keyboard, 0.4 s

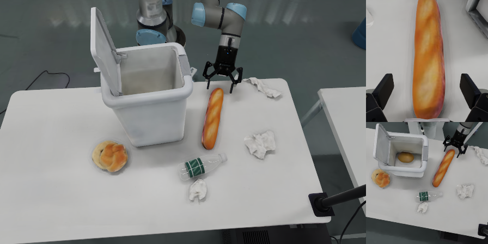R 152 797 566, -16 69 -71, -98 0 22, 87. Camera 864, 1 88 47, 100 -1 0

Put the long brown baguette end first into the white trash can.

> a1 f14 w1
